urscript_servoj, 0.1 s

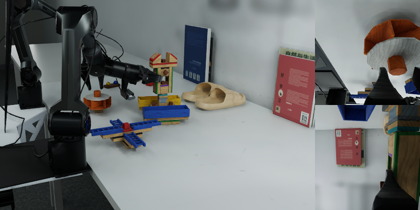R joints 58 108 -58 -94 61 -48, 375 -59 153, 96 -10 -26, 10 99 -1, 31. L joints -20 80 -45 -35 54 -91, 203 117 98, -2 -49 -87, 100 -3 -1, 40. Camera -200 -1169 451, 44 84 -30, 89 -46 1
servoj([1.0077, 1.8854, -1.0068, -1.6460, 1.0698, -0.8316]) # right
rq_move(176) # right
servoj([-0.3479, 1.4028, -0.7881, -0.6030, 0.9379, -1.5797]) # left
rq_move(153) # left

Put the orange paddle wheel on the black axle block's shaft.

servoj([1.0094, 1.8851, -1.0048, -1.6426, 1.0629, -0.8312]) # right
rq_move(255) # right
servoj([-0.3758, 1.4281, -0.7673, -0.6266, 0.8807, -1.5650]) # left
